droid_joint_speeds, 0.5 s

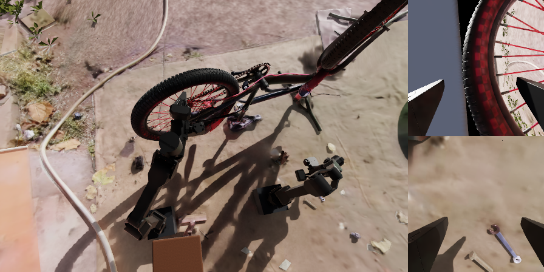R joints -71 100 47 -37 0 -69, 85 -556 83, 0 0 -100, -4 -100 0, 86. L joints -42 87 108 -17 -23 98, 375 67 648, 95 -32 6, 9 8 -99, 86. Camera 20 64 1237, 34 -6 -94, -19 -98 0

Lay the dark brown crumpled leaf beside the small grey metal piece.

[0.98, 0.10, 0.18, -0.07, 0.00, 2.26, 0.00, 0.00, 0.00, 0.00, 0.00, 0.00, 0.00, 0.00]
